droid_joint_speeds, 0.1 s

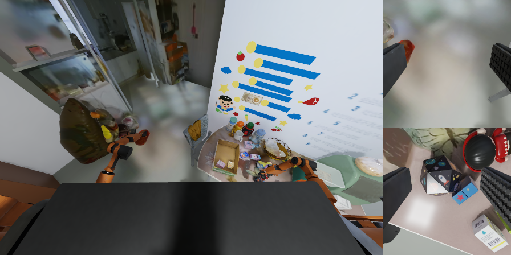R joints 104 -48 -97 -59 47 76 -11, 295 -602 118, 1 6 -100, -10 -99 -6, 63. L joints -83 -87 106 -117 14 62 -18, 561 398 362, 76 1 -65, 0 -100 -2, 73. Torso joints 239. Base. Camera 58 -1 1059, 62 -1 -78, -1 -100 0

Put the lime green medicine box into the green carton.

[-0.52, 0.12, 0.78, 0.39, -0.02, -0.26, 0.73, 0.11, 0.00, 0.00, 0.00, 0.00, 0.00, 0.00, 0.00, 0.00, 0.000, 0.000, 0.000, 0.00]
